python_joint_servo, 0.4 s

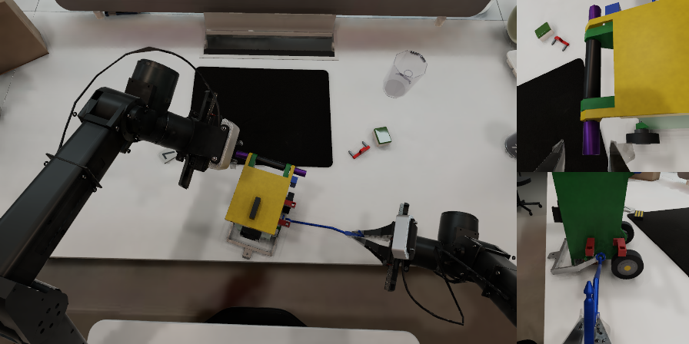R joints -15 94 37 -30 -78 -88, 265 -201 89, 27 94 -21, 96 -27 0, 8. L joints -18 113 105 -58 44 88, 397 53 191, 4 -75 -66, -90 26 -35, 27. Camera 143 -4 756, 35 1 -94, 4 -100 0
right.servo_j([-0.265, 1.649, 0.653, -0.529, -1.367, -1.534])
right.gripper.move(0.008)
left.servo_j([-0.313, 1.968, 1.826, -1.018, 0.763, 1.530])
left.gripper.move(0.027)

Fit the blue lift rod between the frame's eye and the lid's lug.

right.gripper.move(0.000)
left.servo_j([-0.338, 1.983, 1.794, -0.949, 0.747, 1.490])
left.gripper.move(0.028)
